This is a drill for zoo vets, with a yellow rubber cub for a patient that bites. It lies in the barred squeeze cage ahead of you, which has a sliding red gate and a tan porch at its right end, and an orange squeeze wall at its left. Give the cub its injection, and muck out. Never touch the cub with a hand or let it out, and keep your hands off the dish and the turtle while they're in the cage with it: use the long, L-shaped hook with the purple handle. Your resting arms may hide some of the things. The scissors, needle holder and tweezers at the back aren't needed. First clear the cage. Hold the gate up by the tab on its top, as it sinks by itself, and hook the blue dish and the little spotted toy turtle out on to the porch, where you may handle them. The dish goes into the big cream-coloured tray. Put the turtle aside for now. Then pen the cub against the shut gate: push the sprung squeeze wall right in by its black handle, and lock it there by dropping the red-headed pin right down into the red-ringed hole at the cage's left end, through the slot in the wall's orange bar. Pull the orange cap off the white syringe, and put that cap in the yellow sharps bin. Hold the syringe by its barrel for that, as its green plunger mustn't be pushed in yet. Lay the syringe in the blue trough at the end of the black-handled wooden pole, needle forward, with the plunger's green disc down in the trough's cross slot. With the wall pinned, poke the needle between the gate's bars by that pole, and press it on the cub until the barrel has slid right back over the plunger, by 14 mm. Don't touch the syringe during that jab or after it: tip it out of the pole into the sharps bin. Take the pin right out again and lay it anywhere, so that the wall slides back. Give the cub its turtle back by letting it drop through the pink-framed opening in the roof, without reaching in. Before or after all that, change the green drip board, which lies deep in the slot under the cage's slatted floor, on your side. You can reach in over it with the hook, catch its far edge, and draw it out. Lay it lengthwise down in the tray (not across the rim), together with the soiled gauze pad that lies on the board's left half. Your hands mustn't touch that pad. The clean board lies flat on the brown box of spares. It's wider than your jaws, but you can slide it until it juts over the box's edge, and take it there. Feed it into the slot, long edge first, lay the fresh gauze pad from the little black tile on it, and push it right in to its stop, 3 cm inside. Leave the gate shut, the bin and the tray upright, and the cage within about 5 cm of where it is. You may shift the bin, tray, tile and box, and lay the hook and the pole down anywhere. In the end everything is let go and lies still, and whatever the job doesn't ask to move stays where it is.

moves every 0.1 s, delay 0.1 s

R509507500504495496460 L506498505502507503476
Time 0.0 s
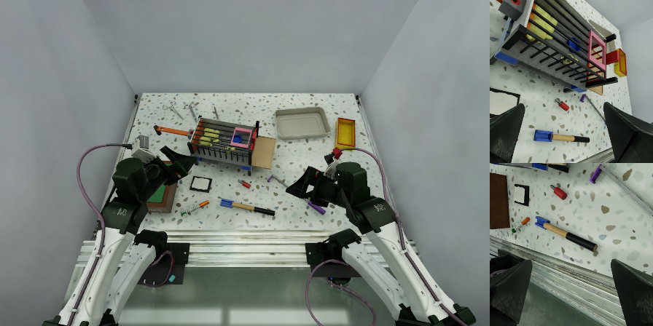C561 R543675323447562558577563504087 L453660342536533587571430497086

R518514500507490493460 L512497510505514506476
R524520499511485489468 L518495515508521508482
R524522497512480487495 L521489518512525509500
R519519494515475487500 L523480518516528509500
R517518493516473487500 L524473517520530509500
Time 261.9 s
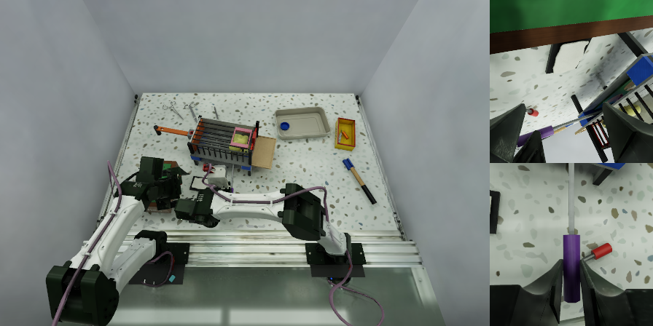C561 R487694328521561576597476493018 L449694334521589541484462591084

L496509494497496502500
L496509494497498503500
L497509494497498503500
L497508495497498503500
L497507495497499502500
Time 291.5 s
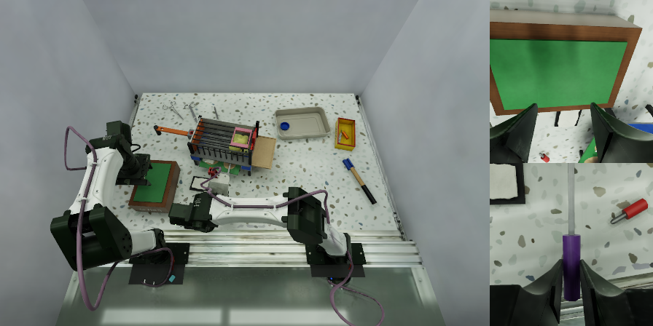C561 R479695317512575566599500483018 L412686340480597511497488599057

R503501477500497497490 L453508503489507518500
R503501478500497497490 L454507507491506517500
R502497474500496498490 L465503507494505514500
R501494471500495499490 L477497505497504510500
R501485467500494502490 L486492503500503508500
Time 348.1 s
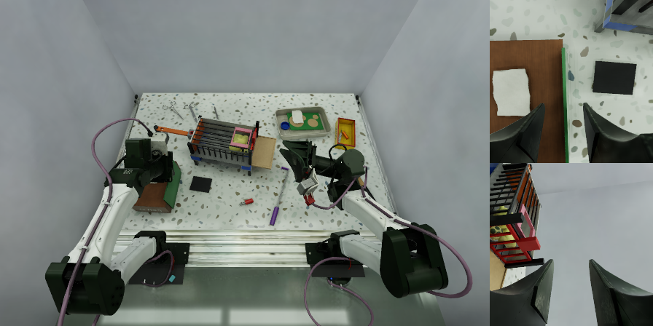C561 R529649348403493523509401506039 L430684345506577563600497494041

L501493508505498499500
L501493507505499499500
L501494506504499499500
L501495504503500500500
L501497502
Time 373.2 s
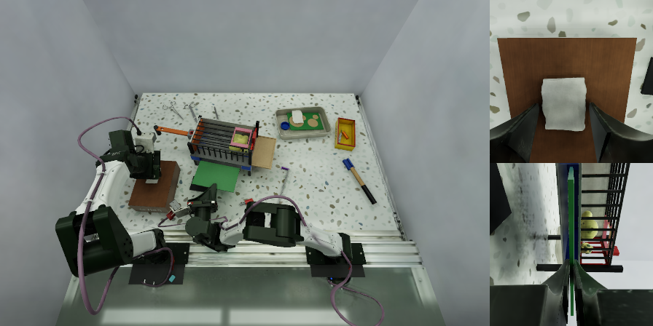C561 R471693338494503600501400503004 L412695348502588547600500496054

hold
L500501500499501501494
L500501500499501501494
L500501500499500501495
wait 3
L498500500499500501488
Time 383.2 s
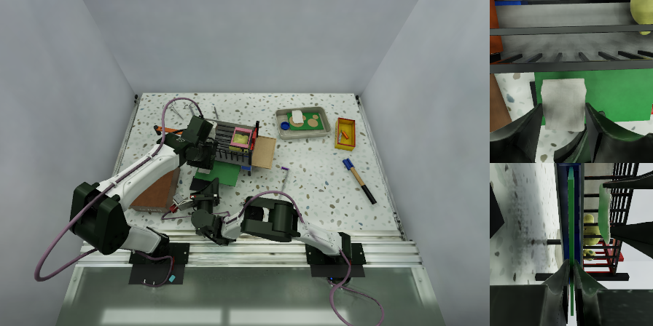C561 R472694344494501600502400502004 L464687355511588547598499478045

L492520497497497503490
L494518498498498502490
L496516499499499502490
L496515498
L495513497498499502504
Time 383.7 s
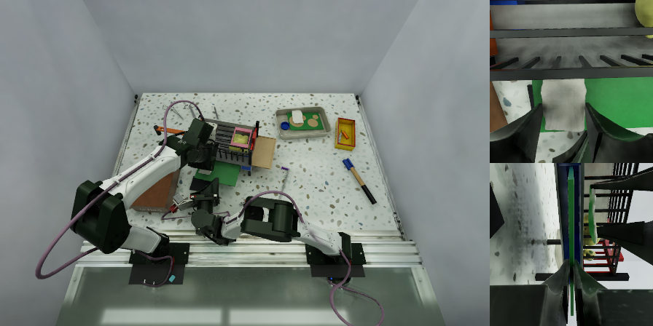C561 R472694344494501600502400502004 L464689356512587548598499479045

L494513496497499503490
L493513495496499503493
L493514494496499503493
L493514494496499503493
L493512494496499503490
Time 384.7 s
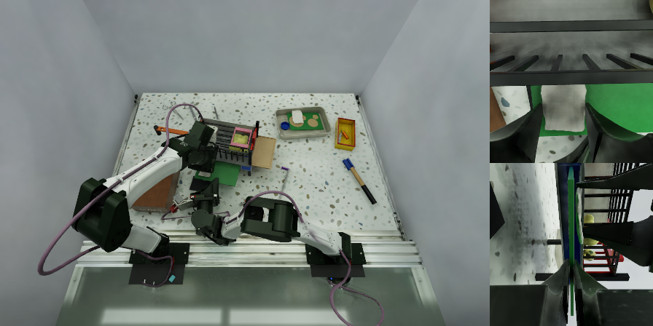C561 R472694344494501600502400502004 L463692355510588546598500479045

L498499500
hold
hold
hold
L500499499500500500514
L500499499500500500513
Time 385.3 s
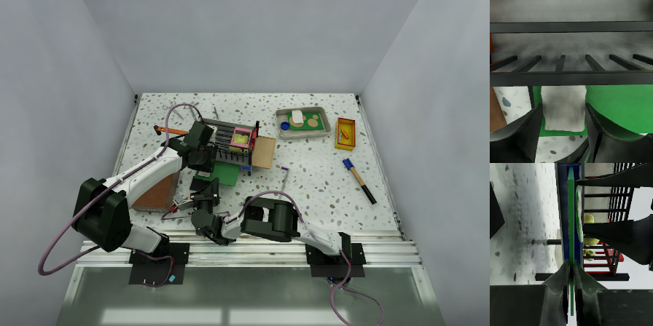C561 R472694344494501600502400502004 L463692355509588546598500479045

L500499499500500500511
hold
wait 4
L501486497
L501473495
L499459496500502500528
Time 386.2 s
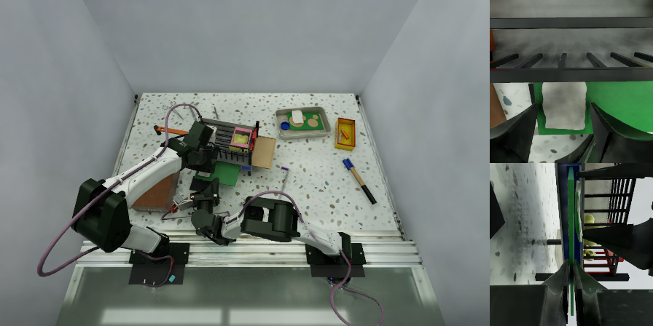C561 R472694344494501600502400502004 L462692353508589545598501480056

L498446501503502499528
L498457502503502498520
R500502507499499499497 L487466504504508498500
R501505514 L476474508505514498500
R502505514499498498497 L479478510505514498500
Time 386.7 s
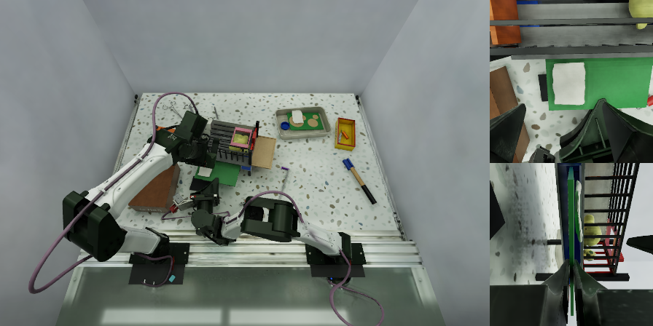C561 R472694344494502600502400502004 L459678354510587548598500478084

R503505518 L480473513508518497500
R503505517 L484471513509522496500
R502504514 L488474513508521496500
R501503513 L486471515510520495500
R501502512 L492472514510521495500
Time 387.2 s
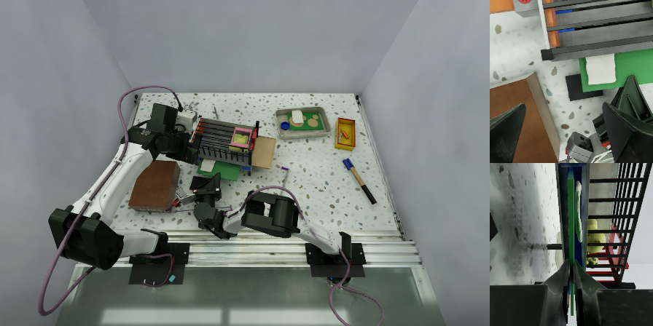C561 R473695350494502600502400502004 L447672357518584552594501467084

R500502511500499499497 L494473513509520495500
R499502510 L494474513509518496500
R499502507 L500478510508516496500
R498501509 L505483507506513497500
R498501510500499500497 L509487505504510497500
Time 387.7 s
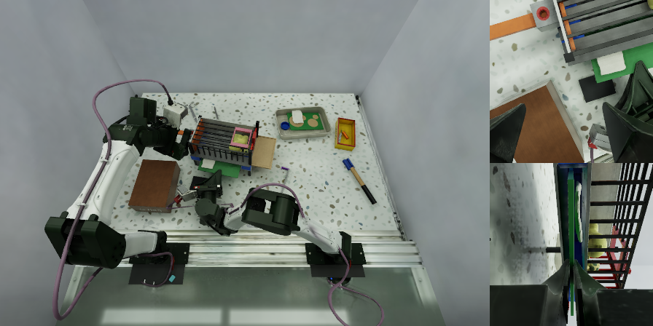C561 R474695353494502600502400502004 L441667360528579554589501454084

R497500512 L509488506504507497500
R497500511 L508488507503506497500
R498501510 L508488507503505497500
R500502509 L508488507503504497500
R501502509500501500497 L507491507503503497500
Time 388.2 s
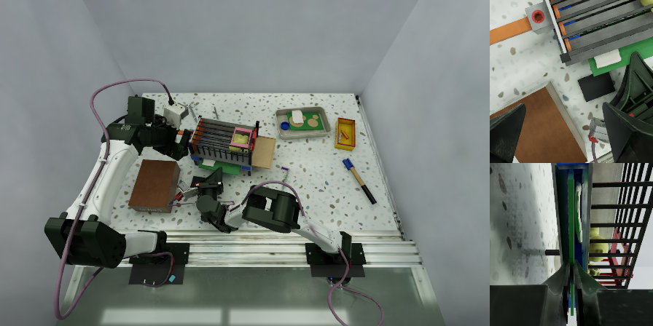C561 R475695356493502600502400502004 L442665360531578554586501450084

R501502508 L504498504501502498500
R501502506 L503502502
R500502504 L501502502
R499502504 L500501502
R499502504
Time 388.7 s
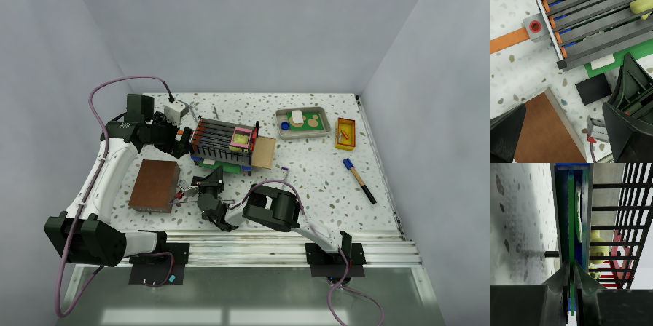C561 R475695358493502600502400502004 L443664361534577554585499447084

R499502504
R499502503
R499500502
R499498501
R499498500
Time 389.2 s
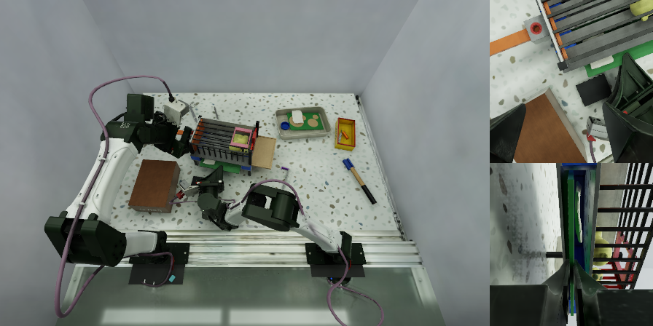C561 R475696358493502600501400502004 L443663362534577555585500447084

R499498500
hold
hold
hold
hold
R500500499500500500532
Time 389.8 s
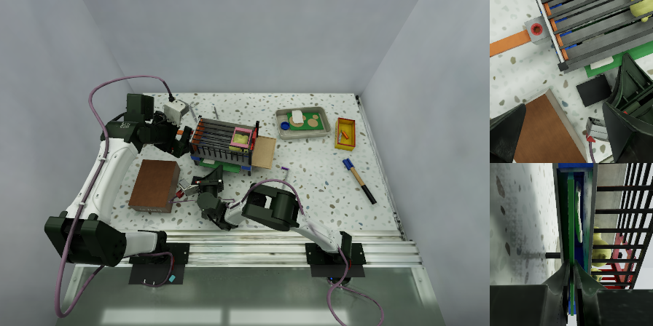C561 R475696359494502600502400502004 L443663362534576555585500447084

R500500499500500500532
R500500499500500500528
hold
hold
hold
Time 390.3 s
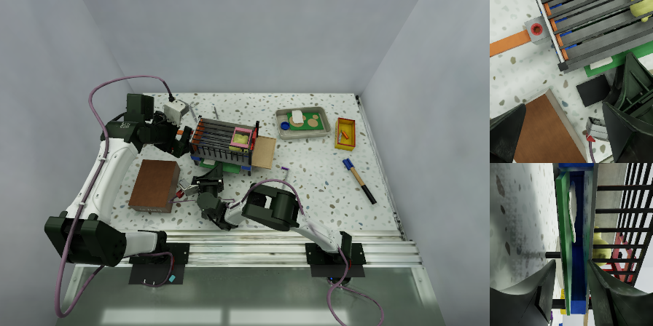C561 R475696359494502600502400502034 L443663362534576555585500447084

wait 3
R499501486500500499500
R498503475499500499500
R500503474
R493504473498496498500
R490505478497492497500
R494505486497493497500
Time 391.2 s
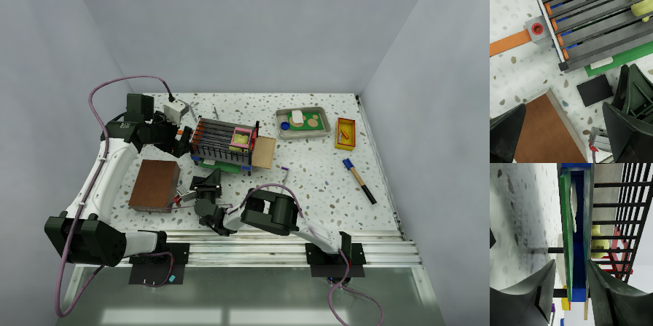C561 R473696352493502600502400502034 L443663362534577555585500448084

R495505496496491496500
R494503502495489497500
R494501504495488498500
R492496505495489500500
R491492505496490501500
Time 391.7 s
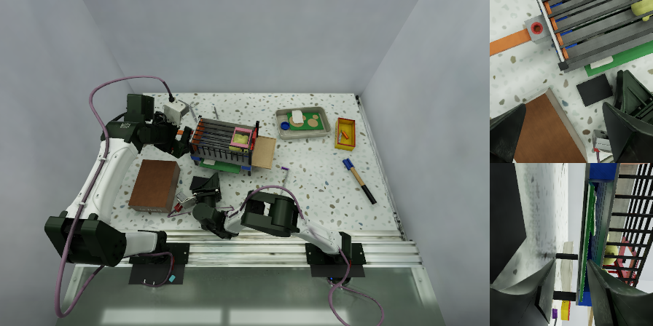C561 R470701350484508598496400507034 L443664362534577555585500448084

R491491506497490502500
R492491506497491502500
R492491505498491502500
R495490503498493502500
R498489502499495502500
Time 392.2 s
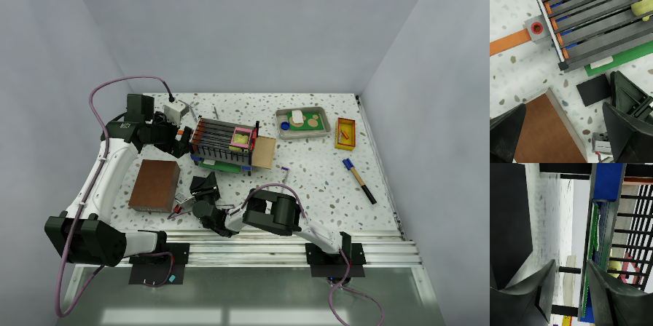C561 R466703352474511596496401511034 L443664362534577555585500448084

R501489501499497501500
R502488501
R503488502
R503487502
R503488502
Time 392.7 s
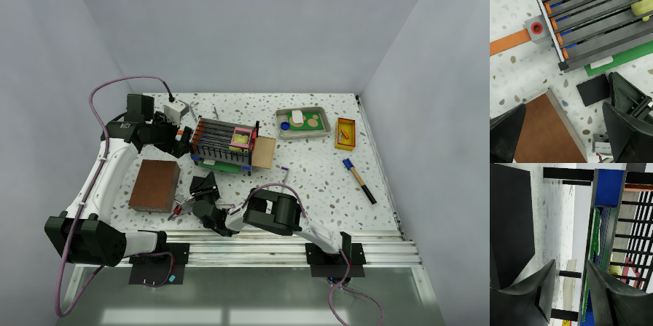C561 R466702352472512595495401511034 L443664362534577555585500448084

R501492501
hold
R501504499
R501505499
R501505499
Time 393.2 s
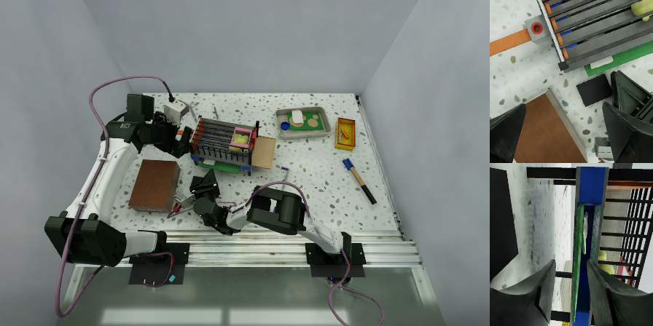C561 R467699352472512595497401511034 L443664362534577555585500448084

R500503500
R500503500
R500503500
R500503500
R500503500
R500503500
R500503500
R500502500
R500502500
R500502500
R500502500
R500502500
R500502500
R500504500
R500505500
R500505500
R500505500
R500504500
R499503500
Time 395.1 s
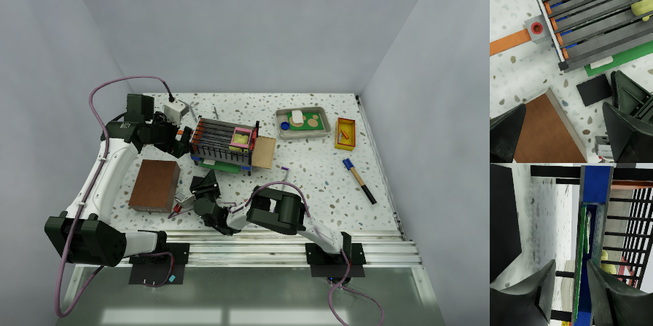C561 R467700352472512595496401512034 L443664362534577555585500448084

R499502500
hold
hold
R499497500
R499497500
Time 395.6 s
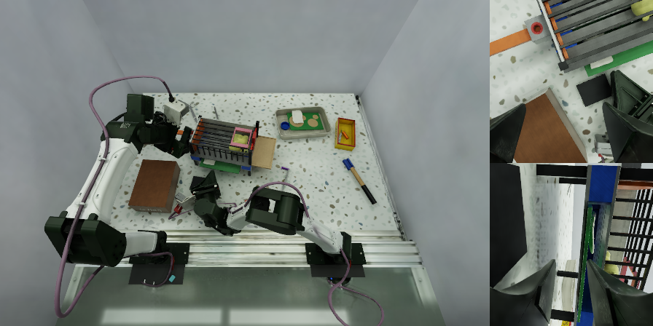C561 R467701352472513595496401512034 L443664362534577555585500448084

R499497500
R499497500
R499498500
R499498500
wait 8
R500499501500500500490
R501499502500500500490
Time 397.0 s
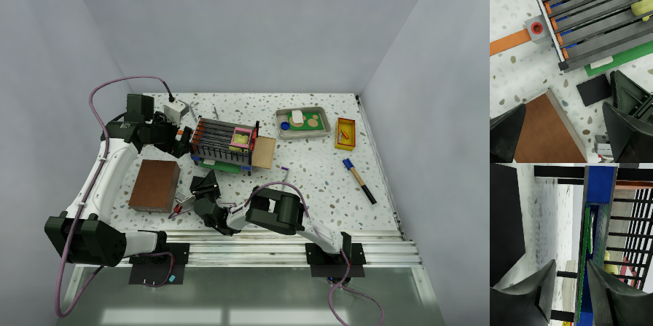C561 R467700352472512595496401512034 L443664362534577555585500448084

R501500501500500500491
hold
R503500504
R505500507500502500500
R506500508
R507500510
R508500510500503500500
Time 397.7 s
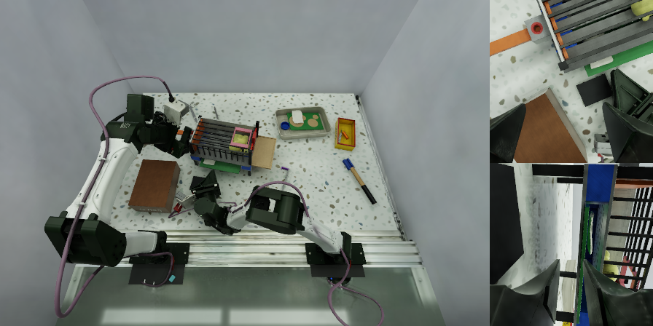C561 R467700353472512595497401511025 L443664362534577555585500448084

R507500509
R507500510
R508500511500503500500
R508500511
R508500511
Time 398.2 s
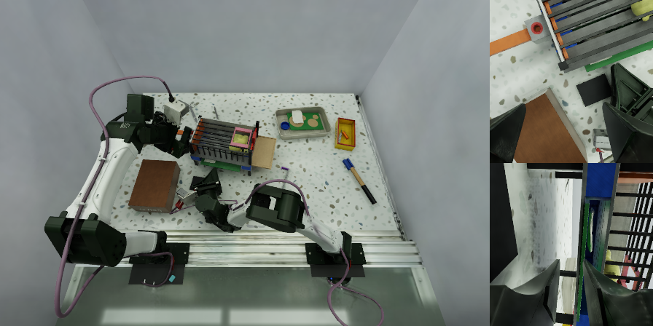C561 R469700356475512596497401511025 L443664362534577555585500448084

R508500510500503499500
R508500509
R508500510
R509500510500503499500
R509500510
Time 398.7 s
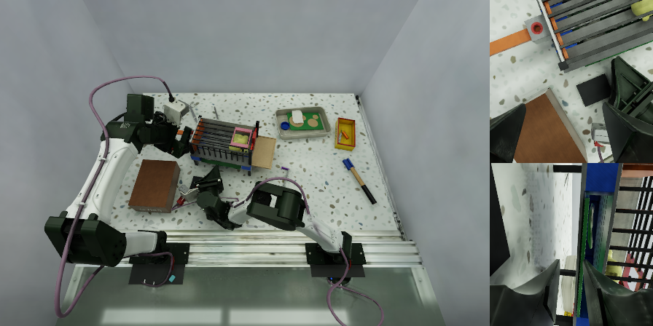C561 R471700359477512597498401511025 L443664362534577555585500448084

R509500510
R509500510500503499500
R509500510
R509500510
R509500510500503499500
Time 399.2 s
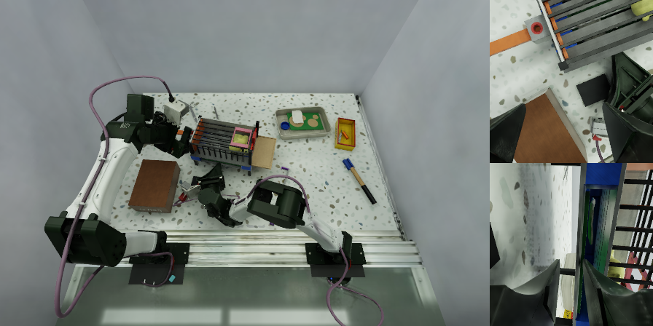C561 R473700361479512597498401512025 L443664362534577555585500448084

R509500510
R509500510
R509500510500503499500
R509500509
R509500509
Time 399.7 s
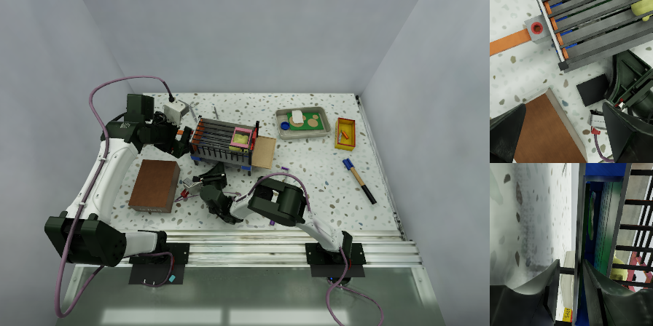C561 R475700364482512598498401512025 L443664362534577555585500448084

R509500509500503499500
R509500509
R509500510
R510500510500503499500
R511500511500503499500
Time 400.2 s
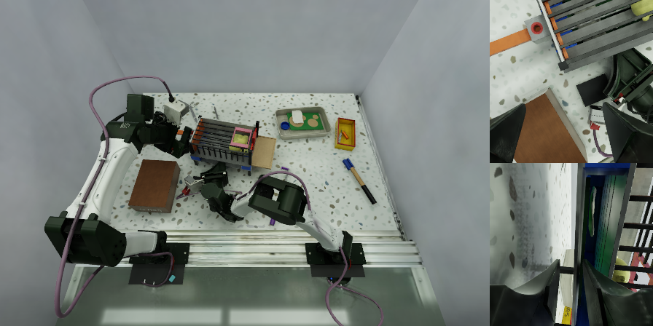C561 R476700366484512598499401512025 L443664362534577555585500448084

R511500511500503499500
R510500510500503499500
R510500510500503499500
R500500500500500500500
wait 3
R494500493500498500507
R487500484500496500507
R482500478500494500506
R477500472500492500500
R473498466500491500500
R470497460500489500500
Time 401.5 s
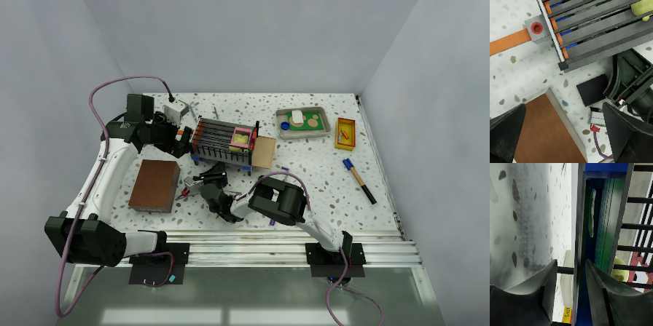C561 R475700364482512598499401511031 L443664362534577555585500448084

R471488459500490500500
R474480461500491500500
R481464469500493500500
R487447475500496500500
R491432479500497502540
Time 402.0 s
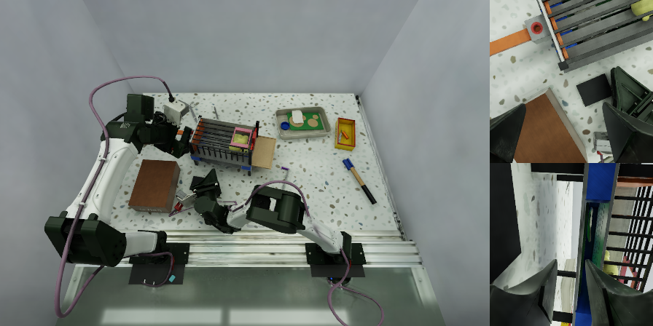C561 R467698353472513595495401512031 L443664362534577555585500448084

R493426480501498502540
R494446482500499501540
R495470483500498499516
R496490485499498497512
R498499486499498496500
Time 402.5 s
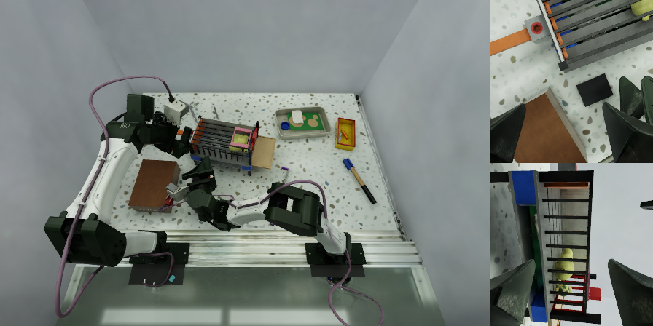C561 R466679352472510595500401510082 L443664362534577555585500448084

R498498486499498497500
R498496486
R498496488
R499494492
R502494497
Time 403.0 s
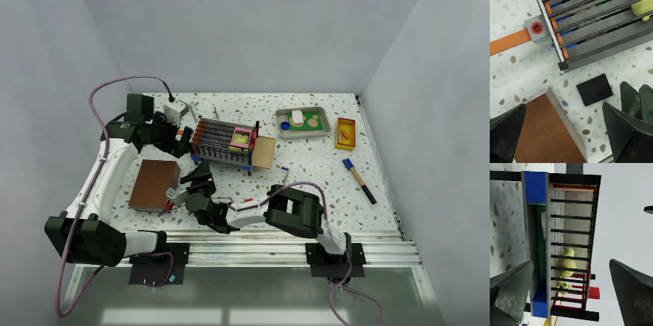C561 R464680349470512595496401511083 L443664362534577555585500448084

R503496501
R503500501
R502504501
R502505501
R501504501
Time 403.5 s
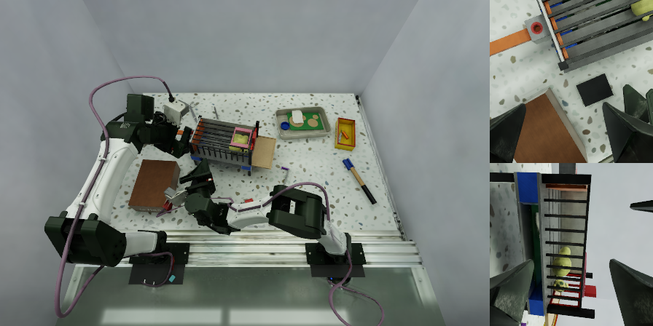C561 R465678348470511595498401511083 L443664362534577555585500448084

R501503501
R500502501
hold
hold
hold
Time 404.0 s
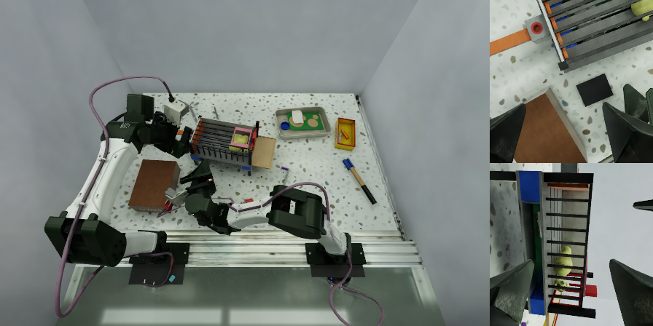C561 R465678348470512595497401511083 L443664362534577555585500448084

hold
hold
hold
hold
hold
